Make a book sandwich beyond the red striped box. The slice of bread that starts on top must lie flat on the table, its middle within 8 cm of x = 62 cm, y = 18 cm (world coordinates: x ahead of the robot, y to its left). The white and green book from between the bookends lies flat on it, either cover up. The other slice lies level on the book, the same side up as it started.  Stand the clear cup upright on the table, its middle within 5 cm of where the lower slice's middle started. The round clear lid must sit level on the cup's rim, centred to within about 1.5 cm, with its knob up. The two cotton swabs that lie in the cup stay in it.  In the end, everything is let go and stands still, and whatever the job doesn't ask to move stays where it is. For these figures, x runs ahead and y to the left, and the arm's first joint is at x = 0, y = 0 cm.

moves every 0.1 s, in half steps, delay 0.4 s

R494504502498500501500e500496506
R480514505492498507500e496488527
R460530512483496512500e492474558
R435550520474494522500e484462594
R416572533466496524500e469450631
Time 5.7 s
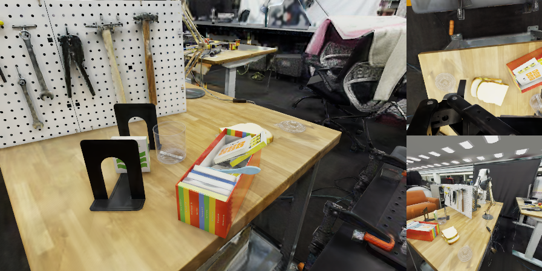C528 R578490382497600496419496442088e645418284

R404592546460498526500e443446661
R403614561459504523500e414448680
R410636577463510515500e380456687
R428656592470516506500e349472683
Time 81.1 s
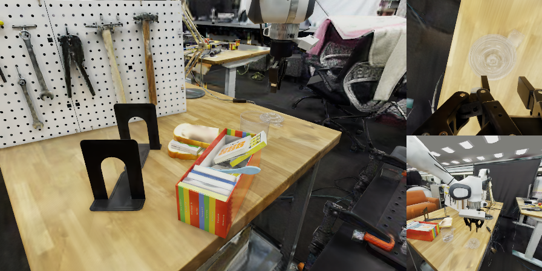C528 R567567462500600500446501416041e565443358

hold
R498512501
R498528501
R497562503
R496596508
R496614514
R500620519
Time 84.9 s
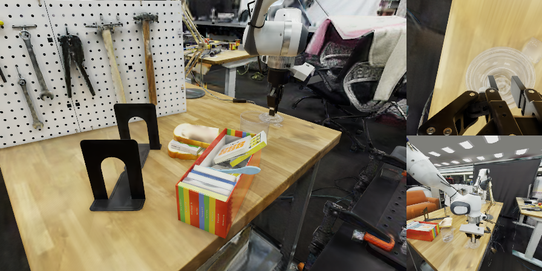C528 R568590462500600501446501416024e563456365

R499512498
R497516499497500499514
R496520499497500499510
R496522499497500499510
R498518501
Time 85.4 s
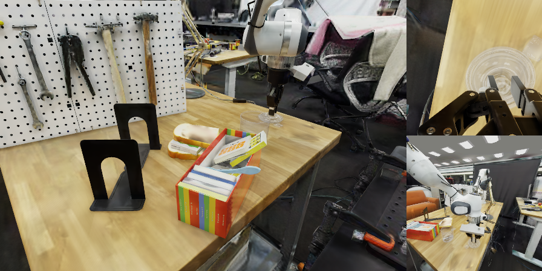C528 R567590462499600501446500416024e563456366

R500500500500500500500
hold
hold
hold
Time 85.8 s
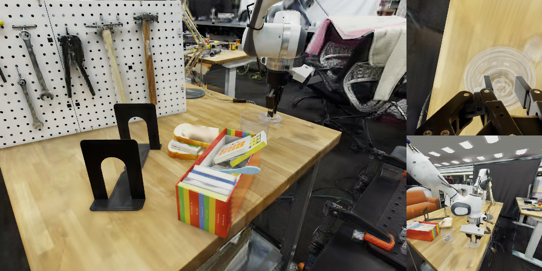C528 R567591462499600501446500416034e563457366

hold
R500502500
R500504500500500500491
R500504500500500500491
R501504497500500500488
R501506496500500500494
R501506496500500500495
R501506496499500498495
R501506496
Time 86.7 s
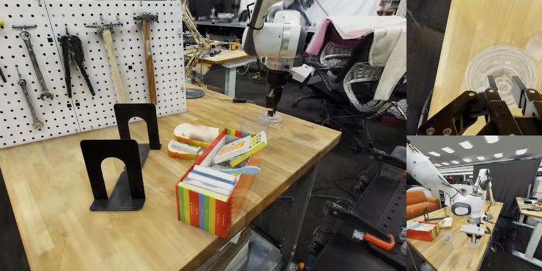C528 R567591463499600501446500416025e563457367

R501506496
R501506496
R501506496
R501506496
R501506496499500498476
R501506496
R501506496
R501506496
R501506496
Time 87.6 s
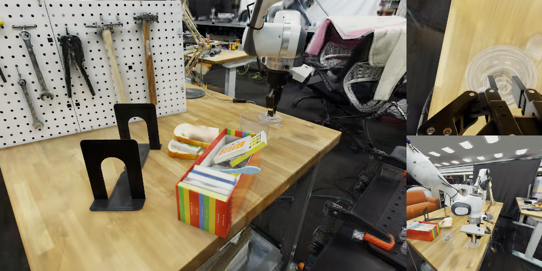C528 R567591463499600501446500416025e563457367

R501506496
R501506496
R501506496
R501506496
R501506496
R501506496
R501506496
R501506496
R501506496
R501506496
R501506496
R501506496
R497486503
R494466513
R492426507
R494388500
R487354462
R473334422
R460334378496504499490
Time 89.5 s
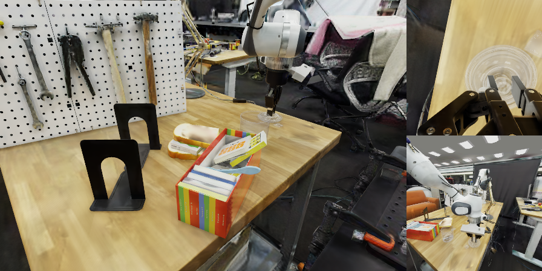C528 R566590464498600502446500416025e563456366

R453344345494506500490
R444378318492506501490
R437410304492506503490
R432454295492506503490
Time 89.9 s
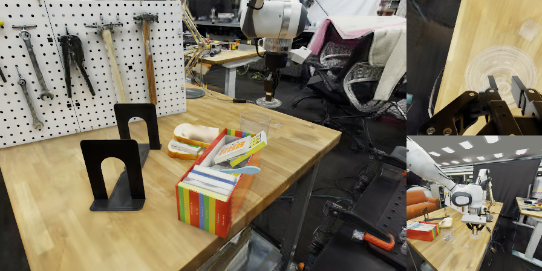C528 R563574465500600504448503415025e563448360

R431484299494506502490
R445512327496506499490
R459528357497506499490
R486538410499506498490
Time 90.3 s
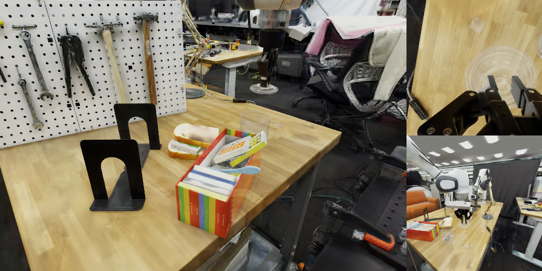C528 R551557445499600503448502414025e564433341

R503544448500508500490
R512538473501508502490
R518530485501508502490
R517518494
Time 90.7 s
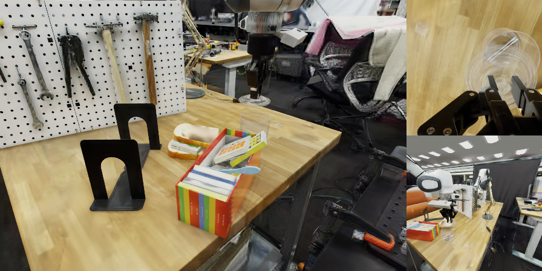C528 R539560421500600501449500414025e566427328

R513508495
R509500497
R508498497
R508498497
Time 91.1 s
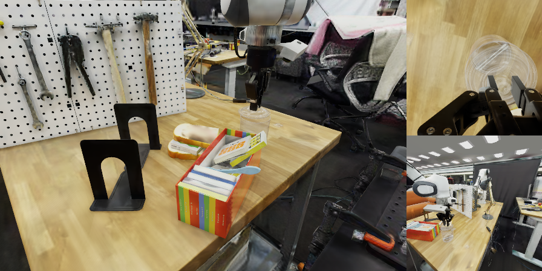C528 R539566416500600500447500415025e565428327

R507498496
R507498496
R504498494
R502496493
